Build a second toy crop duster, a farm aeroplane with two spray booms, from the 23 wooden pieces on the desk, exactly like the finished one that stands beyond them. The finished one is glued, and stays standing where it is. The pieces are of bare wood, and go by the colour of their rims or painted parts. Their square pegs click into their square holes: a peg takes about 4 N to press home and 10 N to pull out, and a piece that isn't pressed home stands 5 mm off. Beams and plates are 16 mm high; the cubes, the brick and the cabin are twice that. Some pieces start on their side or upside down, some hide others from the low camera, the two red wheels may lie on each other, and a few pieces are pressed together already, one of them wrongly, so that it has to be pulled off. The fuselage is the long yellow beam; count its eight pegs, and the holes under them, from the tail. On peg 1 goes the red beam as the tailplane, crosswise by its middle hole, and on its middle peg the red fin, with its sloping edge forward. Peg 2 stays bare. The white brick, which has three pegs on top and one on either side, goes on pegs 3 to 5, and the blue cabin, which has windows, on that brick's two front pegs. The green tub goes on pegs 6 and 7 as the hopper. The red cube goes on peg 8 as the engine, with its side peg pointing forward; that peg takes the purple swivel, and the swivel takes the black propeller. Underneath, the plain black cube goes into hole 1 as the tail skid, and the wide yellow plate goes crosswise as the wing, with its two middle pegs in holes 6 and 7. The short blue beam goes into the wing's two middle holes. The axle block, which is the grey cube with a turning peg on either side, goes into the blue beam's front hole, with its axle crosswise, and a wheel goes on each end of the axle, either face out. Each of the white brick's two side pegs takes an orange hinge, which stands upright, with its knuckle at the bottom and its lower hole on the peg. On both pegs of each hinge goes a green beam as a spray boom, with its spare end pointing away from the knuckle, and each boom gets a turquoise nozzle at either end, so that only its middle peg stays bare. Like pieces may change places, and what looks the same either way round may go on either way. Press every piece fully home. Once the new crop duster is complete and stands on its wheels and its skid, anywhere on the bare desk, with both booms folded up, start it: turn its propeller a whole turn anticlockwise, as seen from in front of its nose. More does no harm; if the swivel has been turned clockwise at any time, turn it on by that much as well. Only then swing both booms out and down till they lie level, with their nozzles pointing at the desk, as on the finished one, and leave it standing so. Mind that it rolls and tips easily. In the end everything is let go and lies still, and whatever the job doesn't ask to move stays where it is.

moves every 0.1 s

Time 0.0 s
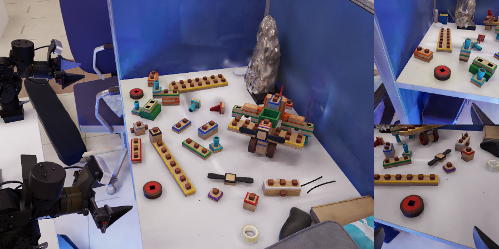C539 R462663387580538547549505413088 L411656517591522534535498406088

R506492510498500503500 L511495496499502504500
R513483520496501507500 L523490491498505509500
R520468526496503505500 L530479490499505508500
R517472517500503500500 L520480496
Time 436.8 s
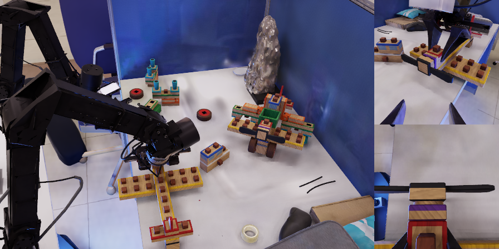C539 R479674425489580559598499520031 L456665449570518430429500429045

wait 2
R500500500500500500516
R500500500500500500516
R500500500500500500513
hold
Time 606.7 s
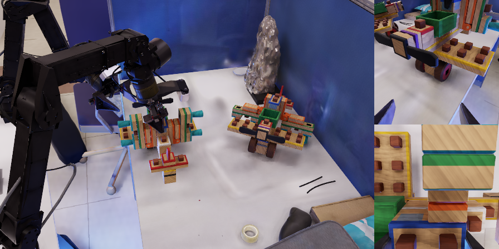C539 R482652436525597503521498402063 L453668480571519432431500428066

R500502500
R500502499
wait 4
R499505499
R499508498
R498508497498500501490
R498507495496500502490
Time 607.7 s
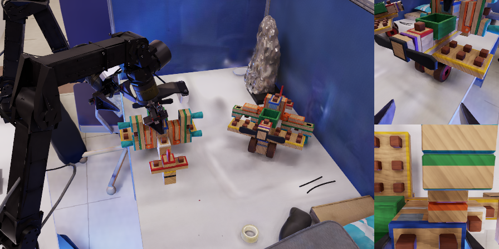C539 R481653437525597505521499402063 L453668480571519432431500428066

R497508493495500502490
R497508492495500502490
R497507492495500502490
R497508492495500502490
R496507492495500502490
R497507493496500502490
R498504495497500501490
R499501497498500500490
R499500498499500500490
R500498498500500499490
R500499498
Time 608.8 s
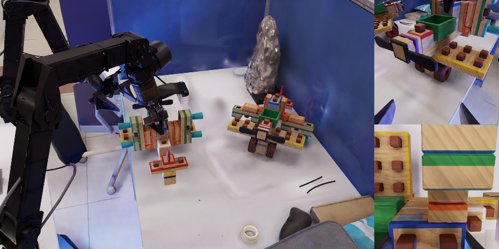C539 R481654437524597504521499402063 L453668480571519432431500428066

hold
hold
hold
hold
hold
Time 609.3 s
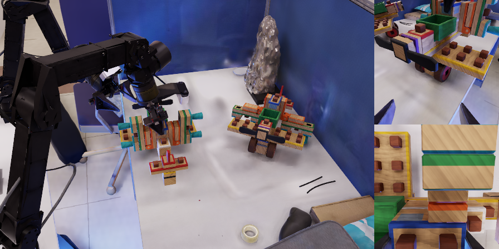C539 R481654437525597504521499402063 L453668480571519432431500428066

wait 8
R501502497503500501490
R502504495506500502490
R502506494508499503490
R502507496509499503490
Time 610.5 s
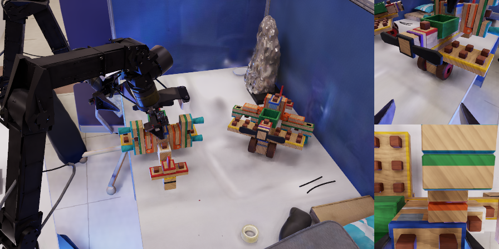C539 R482655433524597509521504402063 L453668480571519432431500428066

R501507499509499502490
R501506500509499502490
R501506501507499502490
R501506500507499502490
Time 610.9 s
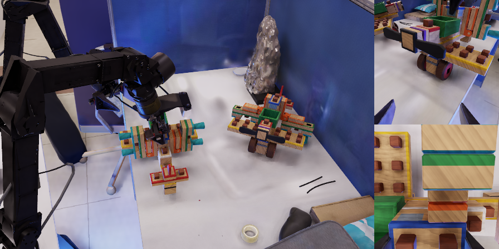C539 R482657432522596516520512403063 L453668480571519432431500428066

R501506500508498502490
R501505500508498502490
R501503503505499502490
R500502504503499501490
